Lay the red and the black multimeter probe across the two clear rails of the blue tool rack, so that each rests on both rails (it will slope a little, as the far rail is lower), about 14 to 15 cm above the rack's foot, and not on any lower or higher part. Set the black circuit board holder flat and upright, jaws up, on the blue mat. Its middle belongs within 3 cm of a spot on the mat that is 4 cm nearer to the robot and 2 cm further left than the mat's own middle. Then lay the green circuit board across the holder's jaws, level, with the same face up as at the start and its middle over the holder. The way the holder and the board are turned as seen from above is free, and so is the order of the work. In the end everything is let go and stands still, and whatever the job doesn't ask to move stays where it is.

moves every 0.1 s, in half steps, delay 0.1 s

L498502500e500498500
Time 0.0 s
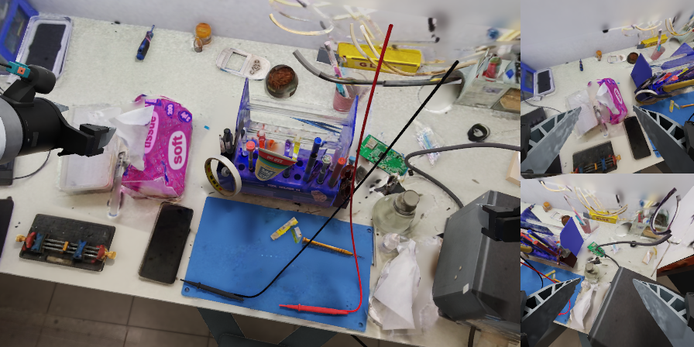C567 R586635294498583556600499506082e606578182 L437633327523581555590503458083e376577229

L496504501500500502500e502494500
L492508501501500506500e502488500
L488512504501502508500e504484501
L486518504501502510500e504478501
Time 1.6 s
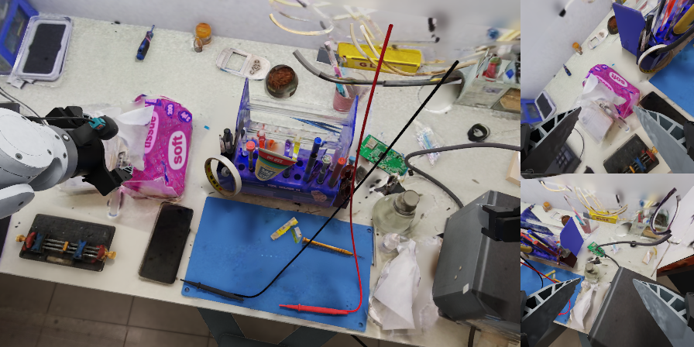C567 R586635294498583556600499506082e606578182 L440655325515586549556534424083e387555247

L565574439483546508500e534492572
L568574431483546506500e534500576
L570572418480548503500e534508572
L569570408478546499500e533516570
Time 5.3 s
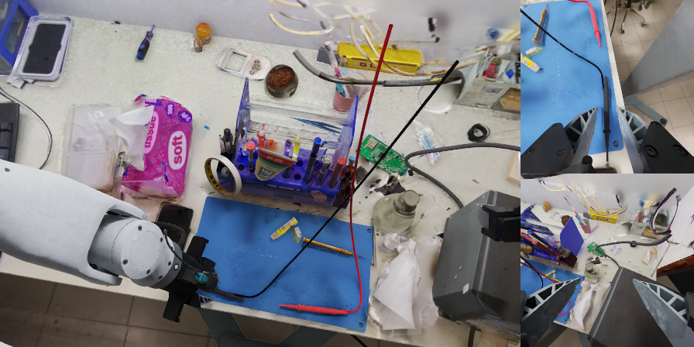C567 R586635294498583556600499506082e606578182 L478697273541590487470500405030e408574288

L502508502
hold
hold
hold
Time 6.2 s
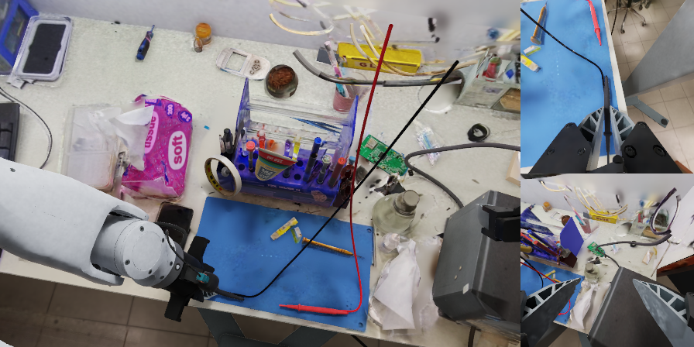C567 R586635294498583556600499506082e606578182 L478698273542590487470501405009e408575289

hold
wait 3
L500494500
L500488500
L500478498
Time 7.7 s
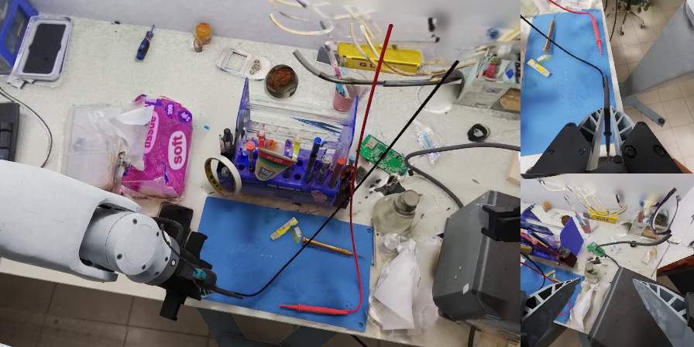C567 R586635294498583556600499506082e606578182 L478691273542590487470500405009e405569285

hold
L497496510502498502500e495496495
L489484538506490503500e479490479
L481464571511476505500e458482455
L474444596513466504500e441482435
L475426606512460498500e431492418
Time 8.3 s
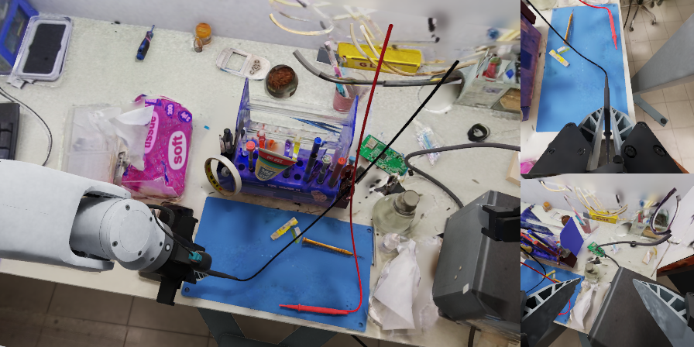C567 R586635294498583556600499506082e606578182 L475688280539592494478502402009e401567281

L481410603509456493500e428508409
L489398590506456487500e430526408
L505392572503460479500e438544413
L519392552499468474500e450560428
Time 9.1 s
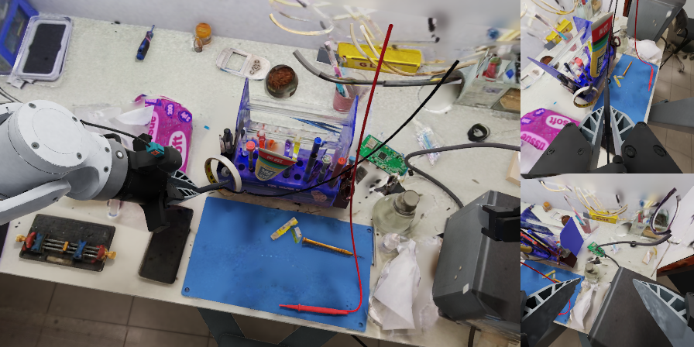C567 R586635294498583556600499506082e606578182 L475650305555582515528499404009e379581251

L508480503499498494500e498514496
L504494501
hold
hold
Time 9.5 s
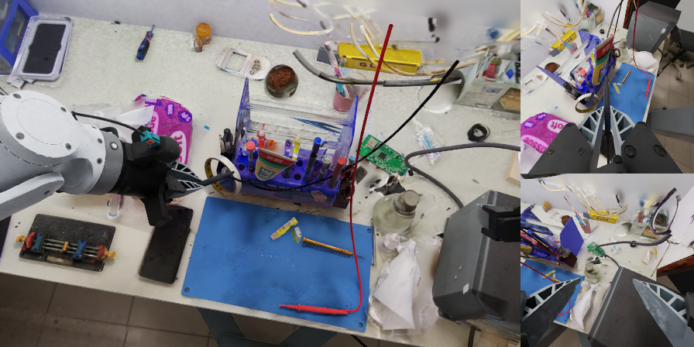C567 R586635294498583556600499506082e606578182 L477646306558580515530497405009e378585250

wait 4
L501498506502498498500e500508498
L500494518501494494500e498514496
L502488534502486488500e498522496
L503482552502476484500e497530494
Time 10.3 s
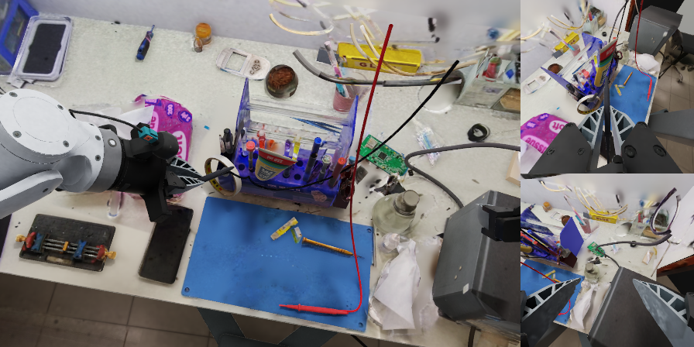C567 R586635294498583556600499506082e606578182 L477645309560578518533497406009e378587249

L502478562501470478500e499526496
L498476575501466476500e500538498
L496478581496462472500e504554503
L493482588494460472500e509576509
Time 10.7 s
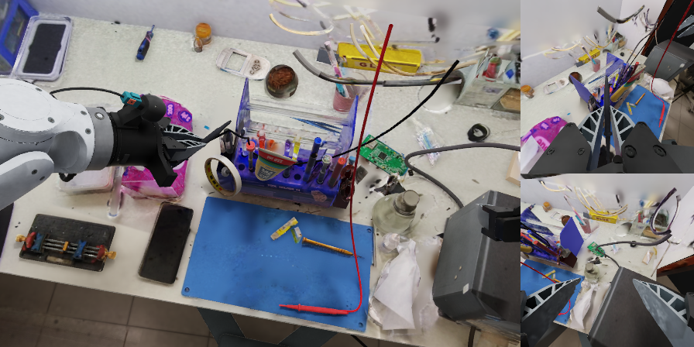C567 R586635294498583556600499506082e606578182 L478639322567567533552491415009e377591249

L497488599490454467500e514606516
L498496611483448462500e524636527
L507506614477444461500e535662538
L518518611471444461500e549686550
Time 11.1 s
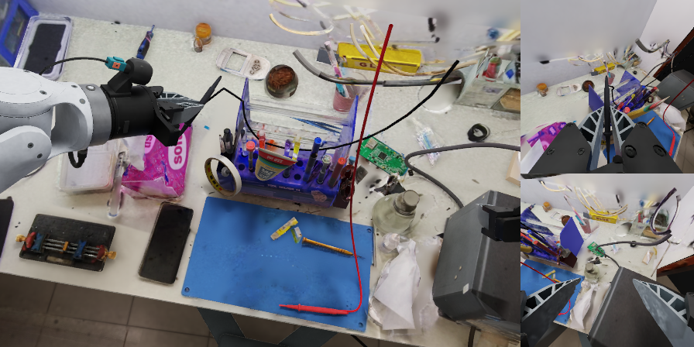C567 R586635294498583556600499506082e606578182 L477635338568556547568476431009e379590253

L532536579468460474500e559702551
L549536550468476486500e569712548
L561534534469482492500e577720547
L569536521469486498500e584724544
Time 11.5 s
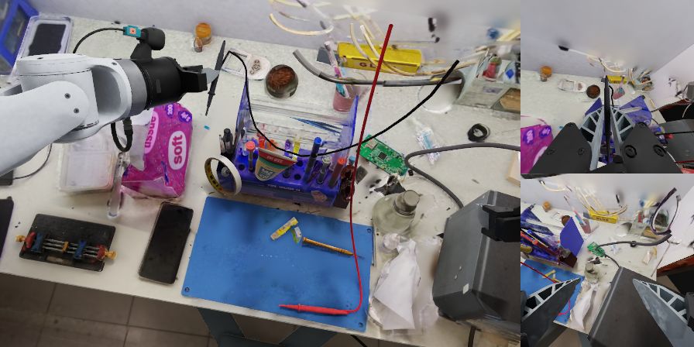C567 R586635294498583556600499506082e606578182 L484641354563557553578450462009e386590268

L573538507468492504500e590726543
L576536494471498510500e594722540
L573530485474500515500e595714536
L564524478475502521500e593704532
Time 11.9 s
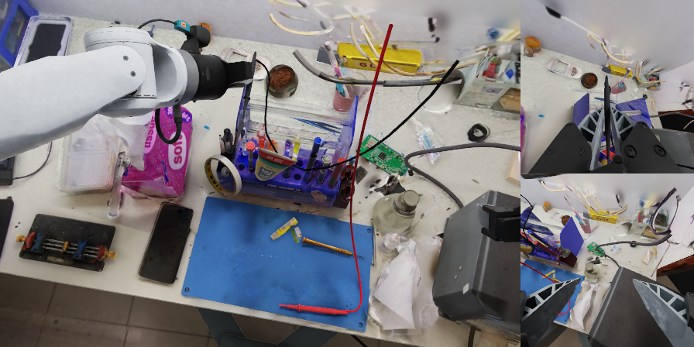C567 R586635294498583556600499506082e606578182 L498649354556571543582447480009e398589283

L555518475479504523500e588692527
L543512474485506524500e581680522
L531510474487506524500e571668517
L523506479489504522500e562658512
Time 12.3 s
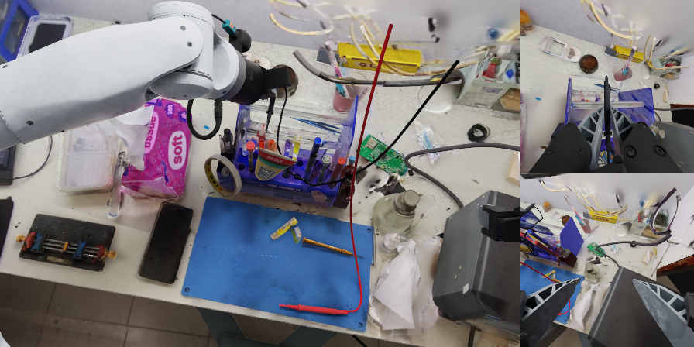C567 R586635294498583556600499506082e606578182 L506653349544584531590458486009e409589292

L516502484492502517500e551650507
L511500489496502513500e541644503
L505500493497502508500e528642496
L504498498e519644493
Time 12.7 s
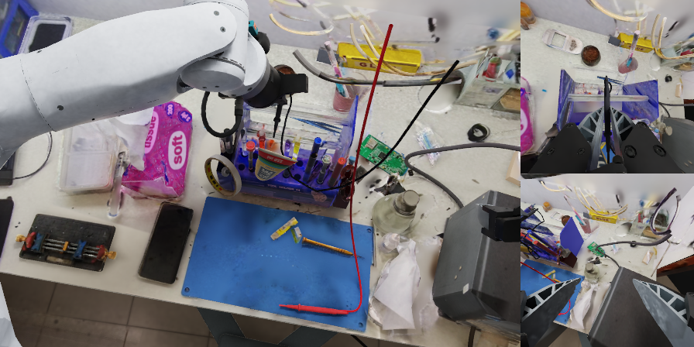C567 R586635294498583556600499506082e606578182 L509654346532591524595470487009e418588296

Le513644490
Le511644491
Le511644491
Le511644491
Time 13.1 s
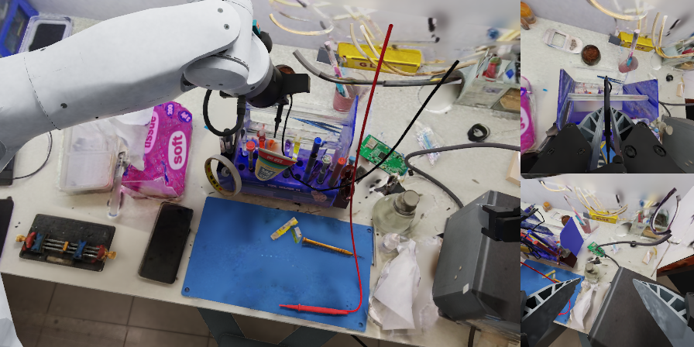C567 R586635294498583556600499506082e606578182 L510654346532592524595471487009e419588296

Le511644489
L502506500
L504512501
L504514501
L504512501e508468501
L504512501e510460501
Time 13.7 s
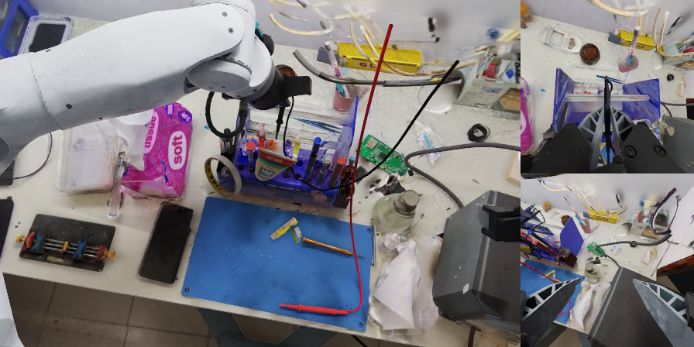C567 R586635294498583556600499506082e606578182 L511656345532592523595470486009e419588297

L497508506
L499506504
L500506502e508472499
L502508500e510464499
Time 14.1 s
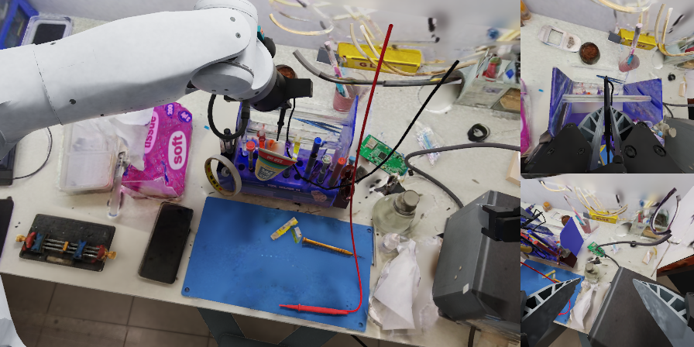C567 R586635294498583556600499506082e606578182 L511657346532592523595470486009e421583297

L497508504
L498508502
L498508502e508480499
L500510500e510478499
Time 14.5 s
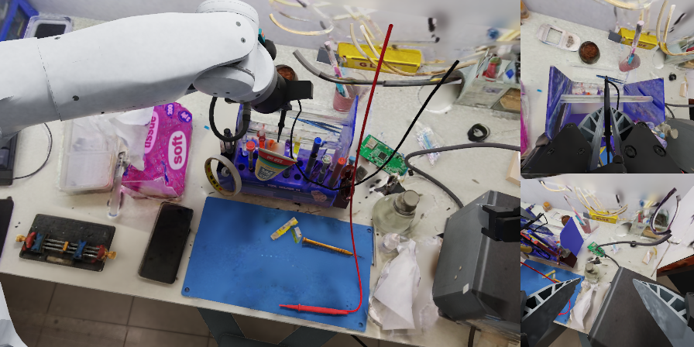C567 R586635294498583556600499506082e606578182 L511659346532592524595471486009e423579297

L497506504
L498506502
L500508502
L500510500
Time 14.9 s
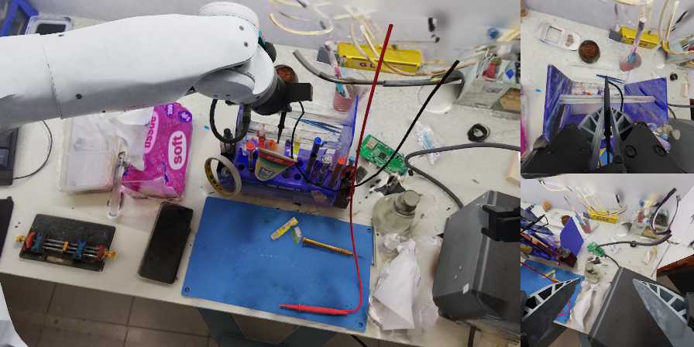C567 R586635294498583556600499506082e606578182 L511660346532592524595471486009e424577297

L500508500
L498506500e504490499
L500504500e504488499
L498500502
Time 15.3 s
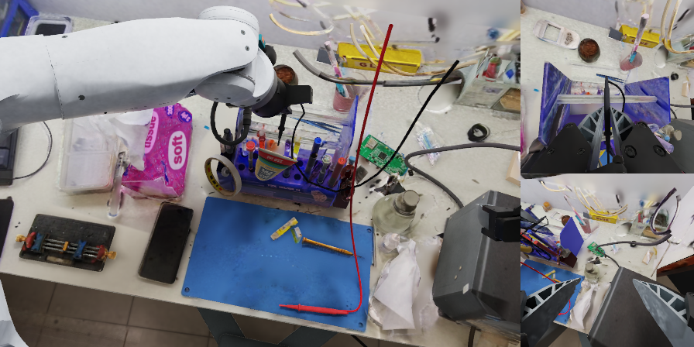C567 R586635294498583556600499506082e606578182 L511661346532592523595471486009e424577297

hold
hold
hold
L500500502502500500512
L498500502500500500512
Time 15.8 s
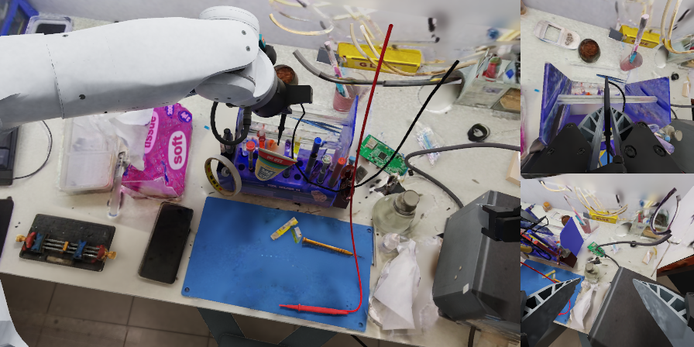C567 R586635294498583556600499506082e606578182 L511661346532592524595471486009e425576297

L500500498500500500507
hold
hold
hold
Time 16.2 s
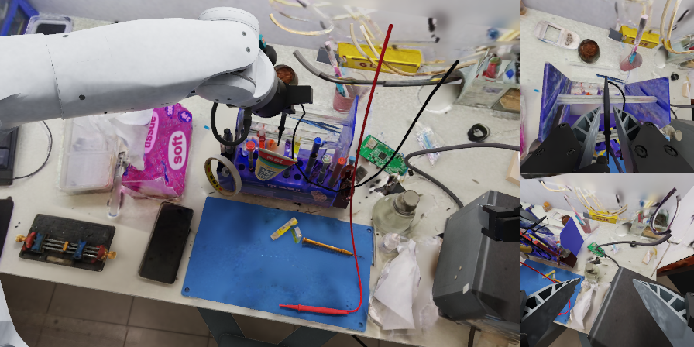C567 R586635294498583556600499506082e606578182 L512661346532592524595471486020e425576297

L494490499
L491478495
L491474495
L493474493500502500507
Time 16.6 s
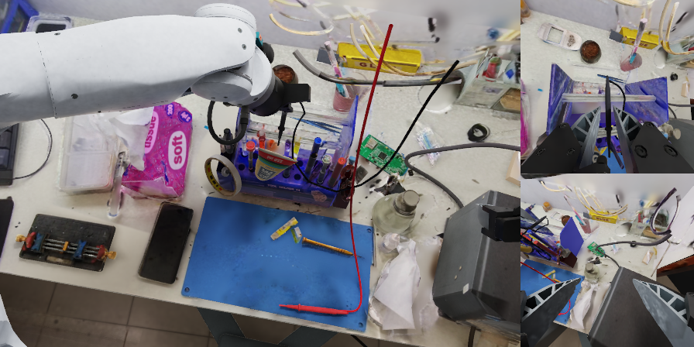C567 R586635294498583556600499506082e606578182 L510659345531592524595471486020e423575296

L491472493500500500507
L495478495
L500490498
hold
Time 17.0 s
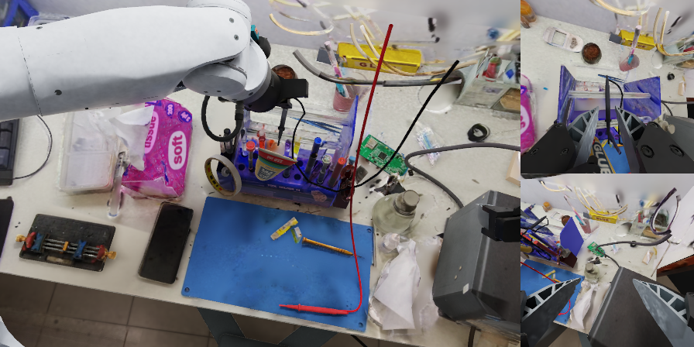C567 R586635294498583556600499506082e606578182 L509655344531592524595471486026e421573295

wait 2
L507488493504506498500e496494497
L529460472514524496500e493476491
L551428441526544497500e491454481
L562410405534560498500e488440471
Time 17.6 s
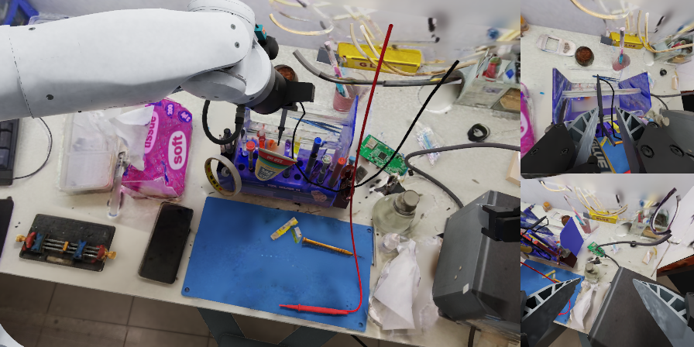C567 R586635294498583556600499506082e606578182 L513649340536589527592471473026e420569293

L557408376538570499500e483432462
L540424360539572503500e480432456
L520446360533566506500e482440456
L505468382525552507500e485454462
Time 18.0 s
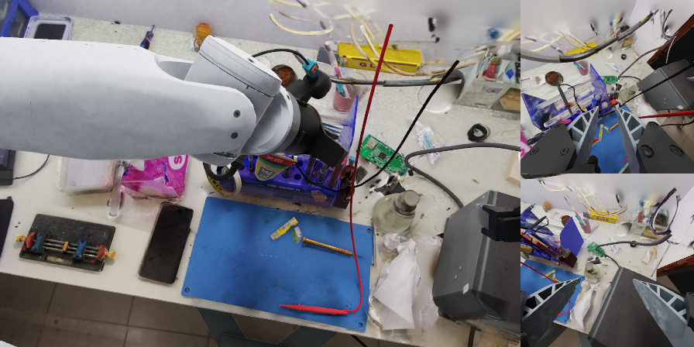C567 R586635294498583556600499506082e606578182 L524632315550582529566485426026e417557286

L497484428517532506500e491472475
L496496470506512503500e497490490
L497500494
hold
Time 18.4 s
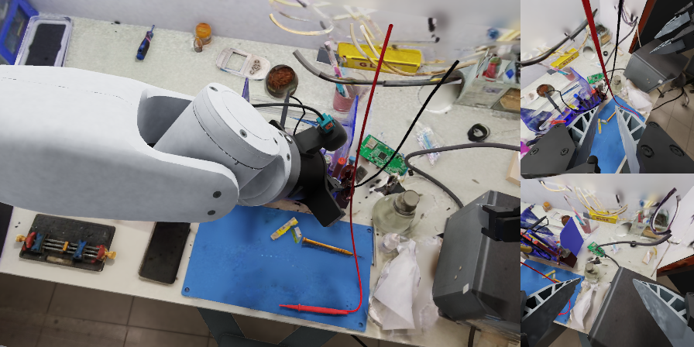C567 R586635294498583556600499506082e606578182 L524629302553580526551495414026e416551282

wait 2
L504510498500502502500e508500503
L513536490501506504500e530496512
L523572479501512508500e560490525
L525604462500518514500e589490531
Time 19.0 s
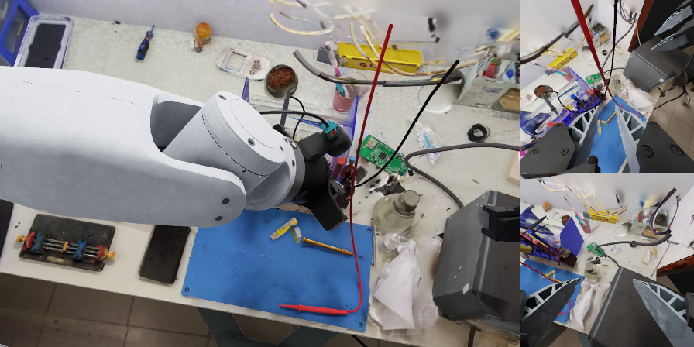C567 R586635294498583556600499506082e606578182 L526633301553581526548496412026e420551284

L525628446500526516500e611494532
L520642433502532516500e629504530
L508648418502538518500e638512523
L496644406500542516500e641522512
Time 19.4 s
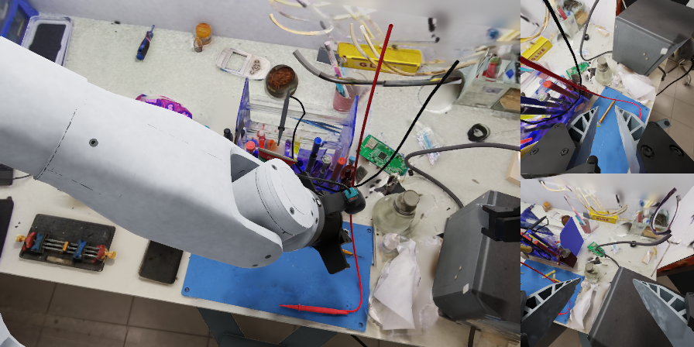C567 R586635294498583556600499506082e606578182 L532658290550585518530502405026e442551289

L483634401498544514500e635530501
L471618403496542513500e622534490
L469594413495538511500e603532485
L471568431497532508500e577528484
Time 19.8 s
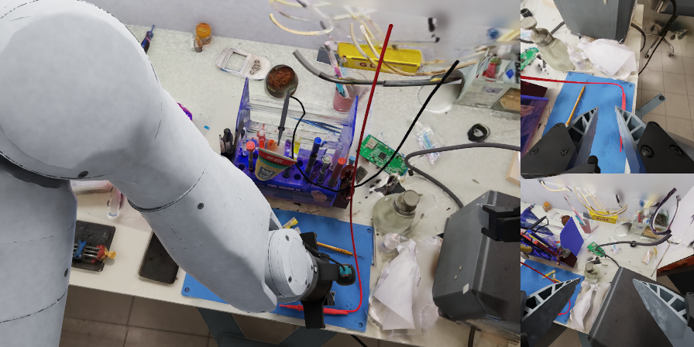C567 R586635294498583556600499506082e606578182 L529683271546589502500502400026e467556289

L480540458497520506500e545518488
L490518483499506504500e520508495
L500504498
hold
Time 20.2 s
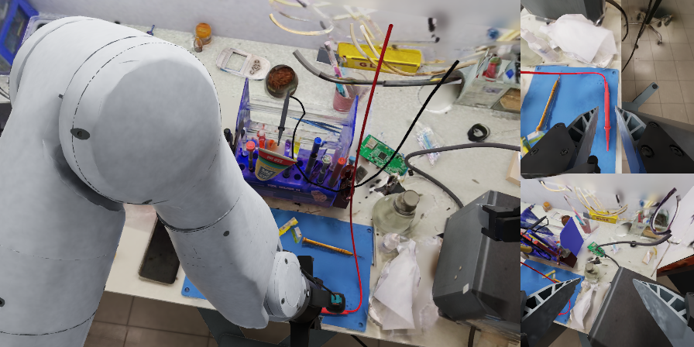C567 R586635294498583556600499506082e606578182 L526690264543590495489500401026e476559287

hold
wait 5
L500508500
L498512500
L496514501e486522518
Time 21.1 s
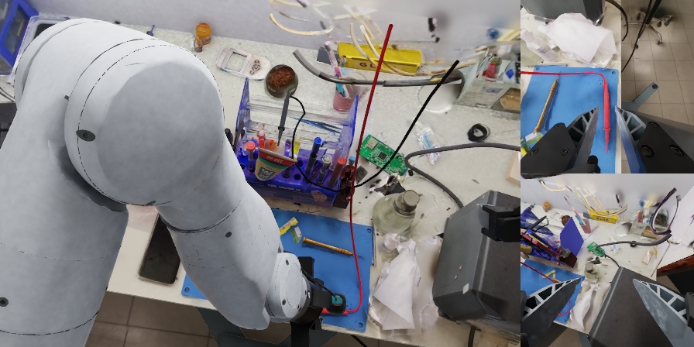C567 R586635294498583556600499506082e606578182 L526691264543590495489500401026e476560288

L498514502e481526523
L502512502
L500508502
L498508502
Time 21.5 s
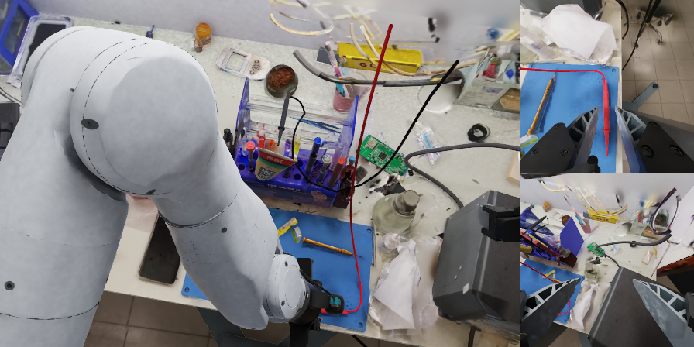C567 R586635294498583556600499506082e606578182 L526693264543590495489500401026e475564290

L498510502e489516511
L498510502e488518514
L500508502
L500508502
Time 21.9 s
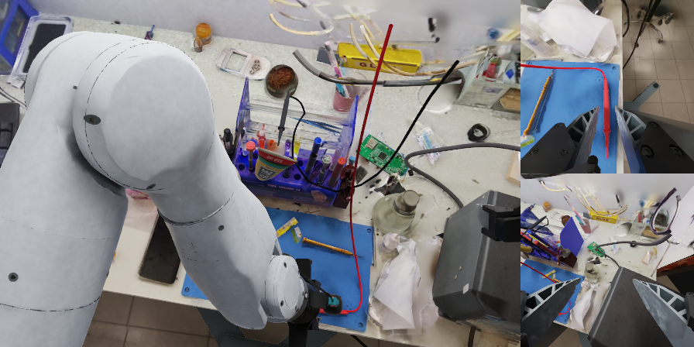C567 R586635294498583556600499506082e606578182 L526695264543590495489500401026e474566292

L498508502
L498508502
L498508502
L498510502
